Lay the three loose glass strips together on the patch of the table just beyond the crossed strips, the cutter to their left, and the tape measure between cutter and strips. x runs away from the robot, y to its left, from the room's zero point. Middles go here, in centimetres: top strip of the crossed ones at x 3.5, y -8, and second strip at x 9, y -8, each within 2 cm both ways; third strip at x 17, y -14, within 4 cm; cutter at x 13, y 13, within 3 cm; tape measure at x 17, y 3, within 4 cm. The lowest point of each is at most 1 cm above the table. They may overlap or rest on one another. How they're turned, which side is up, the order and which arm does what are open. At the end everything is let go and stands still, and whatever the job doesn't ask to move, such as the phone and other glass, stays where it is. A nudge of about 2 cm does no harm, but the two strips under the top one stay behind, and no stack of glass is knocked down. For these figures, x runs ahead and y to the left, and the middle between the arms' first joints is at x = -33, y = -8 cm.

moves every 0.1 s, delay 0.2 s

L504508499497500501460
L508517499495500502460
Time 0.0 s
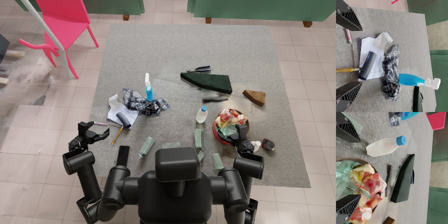C566 R587769345478559578597502526108e582757222 L394769347530557577593501463109e412754228

L515529498491501502460
L518538496488502503460
L522543496487502504467
L523546495486502504477
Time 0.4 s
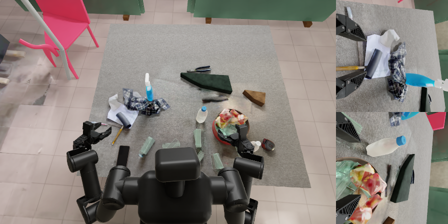C566 R587769345478559578597502526108e582757222 L398779346528566570593501462063e411753229

L522540496488502503488
L518533497490502503500
L513524498493502502500
L509517499495501502500
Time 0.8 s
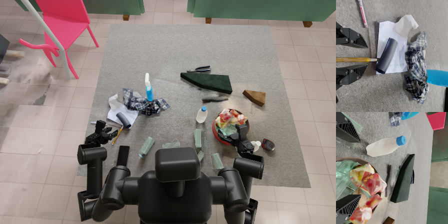C566 R587769345478559578597502526108e582757222 L406796344524579557592500461040e408752231

L503509500497500501500
L502502501
hold
hold
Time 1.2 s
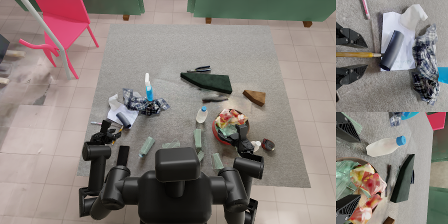C566 R587769345478559578597502526108e582757222 L408800344523582553592500460040e407752233

hold
L499508501
L498516501
L499519501
L499518500
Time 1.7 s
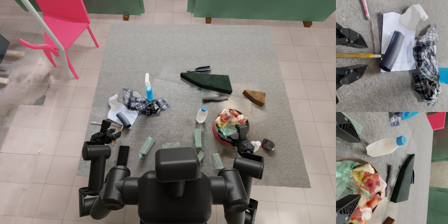C566 R587769345478559578597502526108e582757222 L407803344524582553591500459040e408752233

L500514500
L500510499
L500505499500500500467
L500503499500500500467
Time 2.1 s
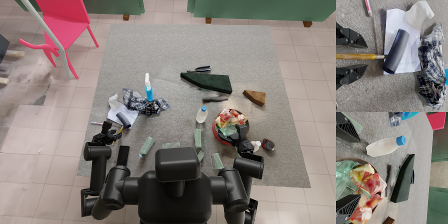C566 R587769345478559578597502526108e582757222 L407808345524581553591500459040e409753233

L500502500500500500476
L500502499500500500493
L500502499500500500493
L500502499500500500493
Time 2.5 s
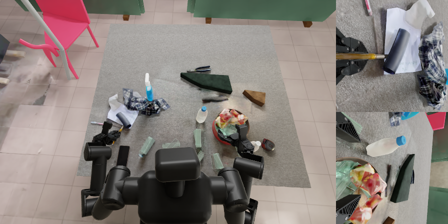C566 R587769345478559578597502526108e582757222 L407808345524581553591500459014e409753232

L500502499
L500502499
L500502499
L500502499
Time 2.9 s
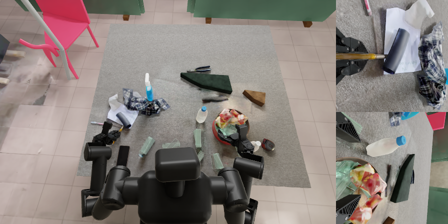C566 R587769345478559578597502526108e582757222 L407808345524581553591500459014e410753231

L496501490
L493501481
L489496472
L488491468
L490473477500501501490
L494458487500503501490
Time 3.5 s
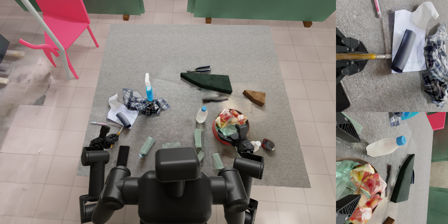C566 R587769345478559578597502526108e582757222 L403807335524582553591499459014e409750225

L502456502501506501490
L510462509501508501490
L526475521501509501490
L537485531502510501490
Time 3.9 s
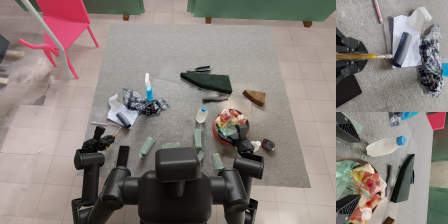C566 R587769345478559578597502526108e582757222 L404792333528582550588498453014e404746225

L550498537501513500490
L554506540501513500490
L554509539501513500490
L552509538501513500490
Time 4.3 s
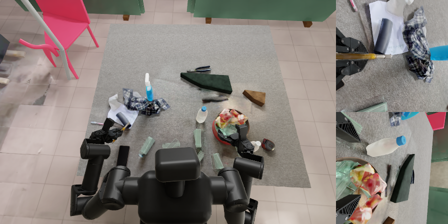C566 R587769345478559578597502526108e582757222 L422791345534582546580500440014e399747238

L545510534501511500490
L540512531501510500490
L532516525500509500490
L526518520500508500490
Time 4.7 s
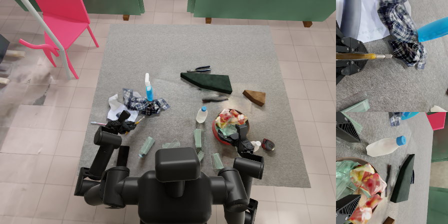C566 R587769345478559578597502526108e582757222 L441797358541582540570500429014e400749254

L516519513501505500490
L509519507501503500490
L503515503
L501510502
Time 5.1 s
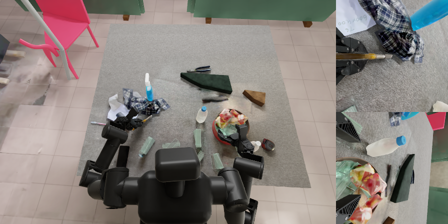C566 R587769345478559578597502526108e582757222 L449805363544582537564500423014e403751261

L500505502501501500514
L501502500500501500514
L501500500500500500512
L501499501500500500505
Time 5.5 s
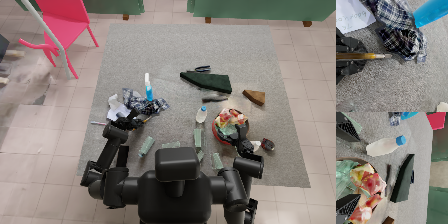C566 R587769345478559578597502526108e582757222 L449808363545582536564500423022e404752261

hold
hold
hold
hold
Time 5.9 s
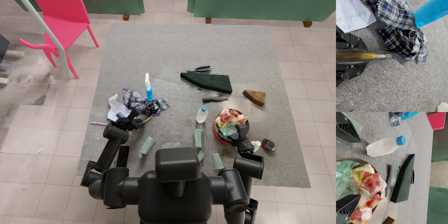C566 R587769345478559578597502526108e582757222 L449808363544582536564500423026e403751261

Le488491502
Le477482505
L496500500e473476507
Le474474508
L496501500e473470510
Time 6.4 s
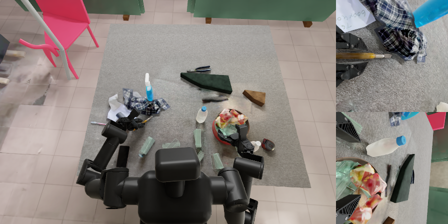C566 R587769345478559578597502526108e582757222 L450808363546581536563499423026e398746263

L493501501e471466512
L491501500e472462513
L492501499e473460513
L493501499e474457515
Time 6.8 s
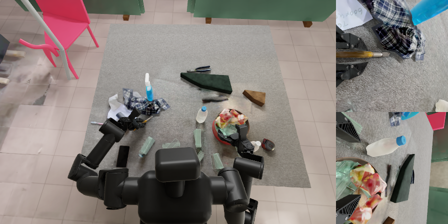C566 R587769345478559578597502526108e582757222 L451808363546581536562500421026e391737268

L492501499e475454517
L490501498499497500500e478452518
L488501499499496501500e482454518
L489501499500496500500e485452520
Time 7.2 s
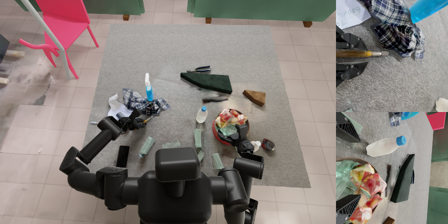C566 R587769345478559578597502526108e582757222 L452808363546581535561500420026e385727273

L488501499500496500500e486446523
L485502499499495500500e487438527
L481502499499493500500e488431531
L476502499499492500500e491423536
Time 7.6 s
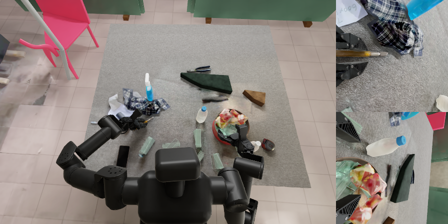C566 R587769345478559578597502526108e582757222 L455808363548581534558500419026e384721277

L472502500499491501500e491427532
L467503500499489501500e491431527
L463503501499488501500e491435523
L459503501499487501500e491439519
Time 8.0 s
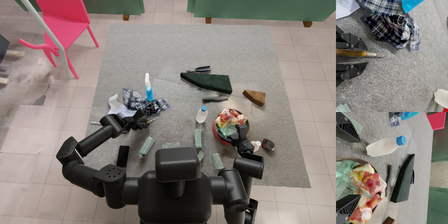C566 R587769345478559578597502526108e582757222 L460807362550581532555500416026e384717282

L455503502498486502500e491443515
L453504502498486502500e491447512
L451504503499485502500e491451508
L450503504499485502500e491456505
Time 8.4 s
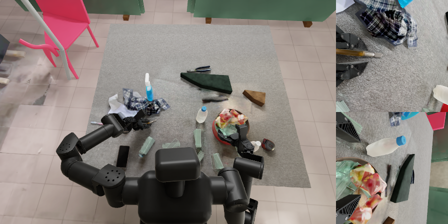C566 R587769345478559578597502526108e582757222 L462807362551580531553500415026e384713285

L450503504499484502500e491460502
L461501504499488501500e494468503
L465499505499488501500
L469500505499489500500
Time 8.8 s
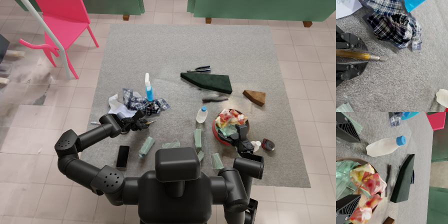C566 R587769345478559578597502526108e582757222 L457808362548581533556500417026e383707287

L476500503499490499500e496486497
L479500502499491499500e496487498
L479499503500491500500
L479499504500490499500
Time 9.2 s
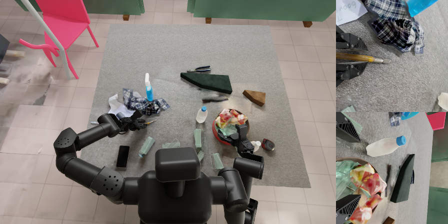C566 R587769345478559578597502526108e582757222 L454809362547582533557500418026e383704287

L480500502499490499500
L485502500498493499500
L491503497498496499500
L494503497
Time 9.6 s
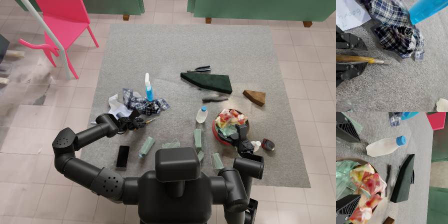C566 R587769345478559578597502526108e582757222 L451807364546581536562500421026e382702287

L496503497
L497503498
L498503498
L498503498
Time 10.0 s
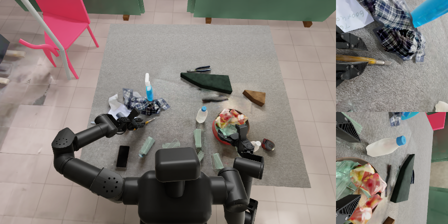C566 R587769345478559578597502526108e582757222 L450807364546581537563500423027e382702286

L500492497
L501481497
L520469495499499501525
L535464493499499502525
L554466486498500503518
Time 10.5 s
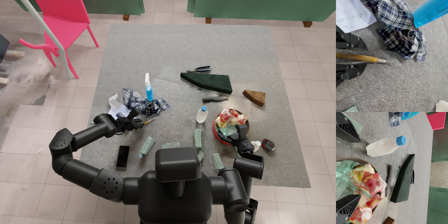C566 R587769345478559578597502526108e582757222 L450803361542583536565499424033e382700287

L560472482496498505507
L564479472495499505500
L560485467495499505500
L551494456494499505500
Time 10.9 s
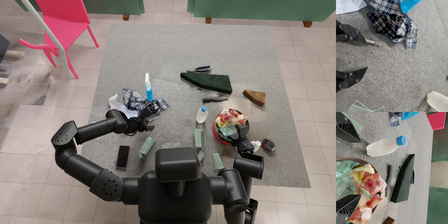C566 R587769345478559578597502526108e582757222 L471793352534588532569500427051e387697296

L545499449494499504500
L538506442493498504500
L534510438493498505500
L531512435492498505500
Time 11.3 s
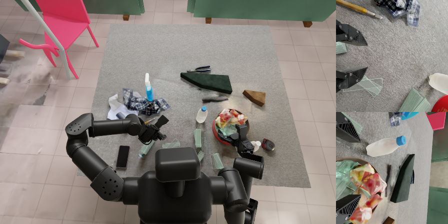C566 R587769345478559578597502526108e582757222 L488792332525593527572501430051e398701307

L531512435492498504500
L529512437492497504500
L528512437492498504500
L524512446493498503500
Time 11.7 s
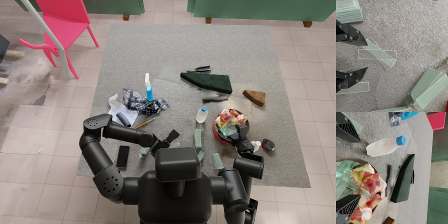C566 R587769345478559578597502526108e582757222 L498797307515597519575501434051e410710313

L521511454494498503500e536516511
L513511470495499502500e529504511
L507511483497500501500
L503507495
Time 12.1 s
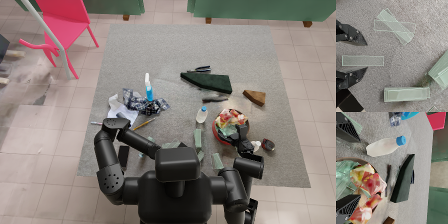C566 R587769345478559578597502526108e582757222 L505801289510599512577499436051e423719316

L502503497e506499503
Le504497503
hold
hold
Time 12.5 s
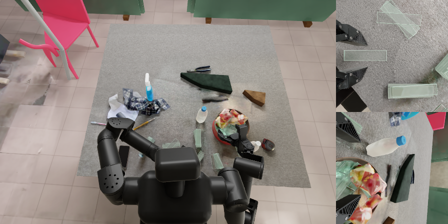C566 R587769345478559578597502526108e582757222 L506804287509599511577500436051e426719318

hold
hold
hold
hold
hold
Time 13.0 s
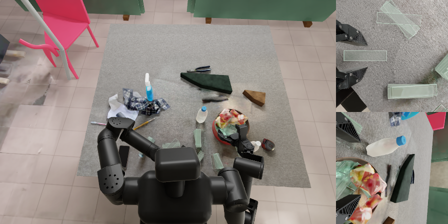C566 R587769345478559578597502526108e582757222 L506803287510599511577499437051e427718318

L500502500
L500504501
L499505502e506492505
L499506501e507491506
L497506503
L498506502
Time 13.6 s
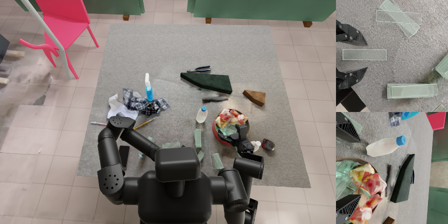C566 R587769345478559578597502526108e582757222 L506805288510599510577499437051e427717319

L499506501
L499507500e506496503
L499507499e506495504
L498506502
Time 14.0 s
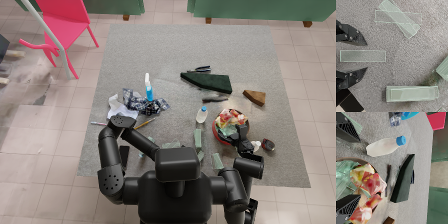C566 R587769345478559578597502526108e582757222 L506807287510599510577499437051e428716319

L498506502
L499506501
L499506500
L499506499
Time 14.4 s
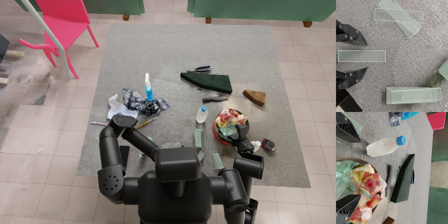C566 R587769345478559578597502526108e582757222 L506809288510599511577499437051e430715320

L499505499
L500504499
L500504500
L500505500
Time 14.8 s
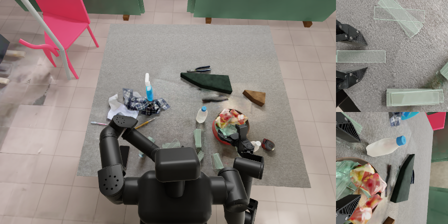C566 R587769345478559578597502526108e582757222 L506811288510599511577499437051e430716320

L499505499
L499504499
L499504499
L499504500
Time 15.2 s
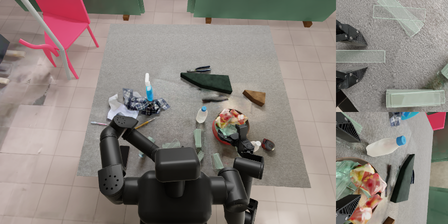C566 R587769345478559578597502526108e582757222 L506812288510599511577499437051e430717320

L500500500
hold
hold
hold
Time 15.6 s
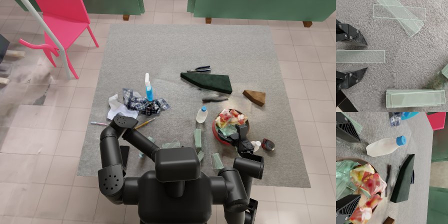C566 R587769345478559578597502526108e582757222 L506812288510599511577499437052e430717320

L500498501
L500496500
L500497501500500500466
L500500500500500500466
L500501501501500500474
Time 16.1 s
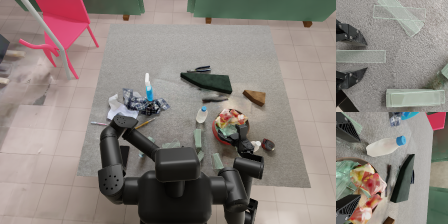C566 R587769345478559578597502526108e582757222 L506811288510599510577499437044e430717320

L500501501500500500489
L499501499500500500489
L499500499500500500489
L499492502
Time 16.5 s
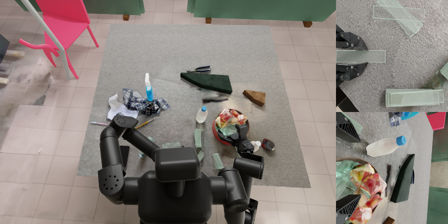C566 R587769345478559578597502526108e582757222 L506811288510599511577499436029e430715320

L499483505500501501490
L500481524501506500490
L499483539501509499490
L497488560503510500490
L497492568502513500490
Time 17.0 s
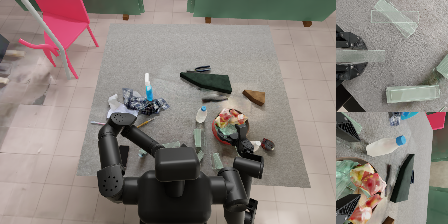C566 R587769345478559578597502526108e582757222 L505805295510599508572499431029e430708322

L496495573502513500490
L495495574503513500490
L495496569502513500490
L496496565502512501490
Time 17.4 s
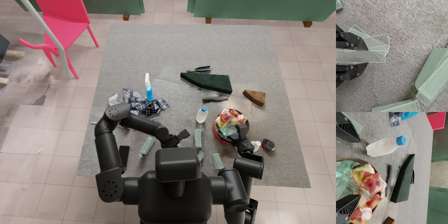C566 R587769345478559578597502526108e582757222 L505804321513599507556498417029e431695324

L496498558502510501490e514497503
L497499552501509500490e512502502
L499503542500508500490
L499506536501507500490
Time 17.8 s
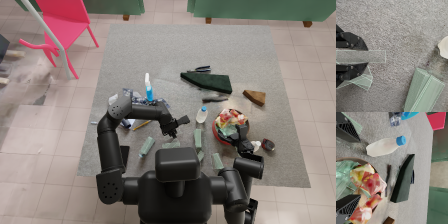C566 R587769345478559578597502526108e582757222 L504804345513599505541499409029e437691326

L499511524501505500490
L497515517500503501490
L499514506e503516500
L499511502e498517499
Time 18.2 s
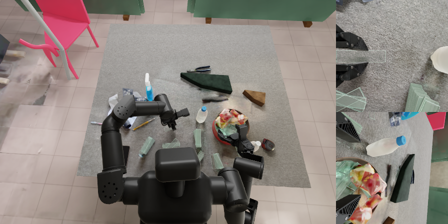C566 R587769345478559578597502526108e582757222 L504808356514599505533500406029e441693326

L502507498499499499514
L501503500500499499514
L500501501501500500512
L500500500500500500505
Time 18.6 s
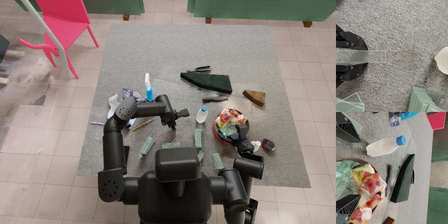C566 R587769345478559578597502526108e582757222 L504811356513599505533500406037e442697326

hold
hold
hold
L501491497
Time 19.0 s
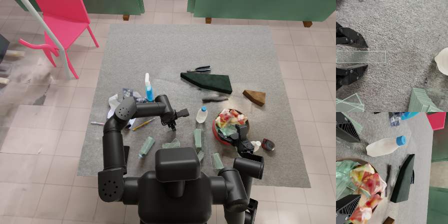C566 R587769345478559578597502526108e582757222 L504811356514599505534500406042e440696326

L500481493
L500478478501494499506
L499481464501487500506
L499488448499481500500
L500492443499477499500e465522488
